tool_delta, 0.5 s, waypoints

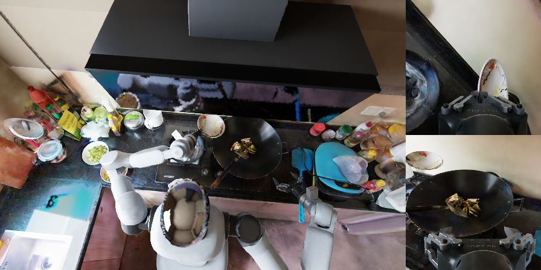R 442 1108 354, -26 58 77, 95 1 32, 102. L 11 1113 628, 33 62 71, 65 -70 30, 4. Camera 1394, 2 88 47, 100 -2 0

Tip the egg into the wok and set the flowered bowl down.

L564370455497521455496
